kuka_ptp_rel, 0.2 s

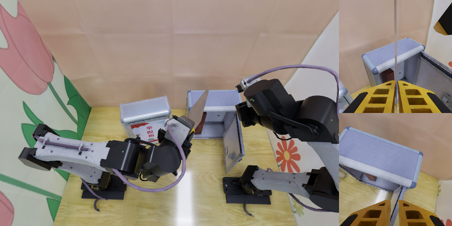R joints 53 61 98 -91 29 20, 173 -214 377, 70 13 -70, 33 -93 16, 7. L joints -98 73 72 -24 -60 -22, 100 -38 367, 80 -56 -21, -57 -82 -1, 1. Camera -163 1 873, 53 3 -85, 3 -100 -2

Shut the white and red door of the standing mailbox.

R: PTP_REL {A1 -6.65, A2 -2.54, A3 -2.22, A4 0.59, A5 -3.99, A6 -4.19}
R: GRIP(6.5)
L: PTP_REL {A1 0.14, A2 1.40, A3 -2.84, A4 4.61, A5 0.53, A6 0.96}
L: GRIP(0.2)
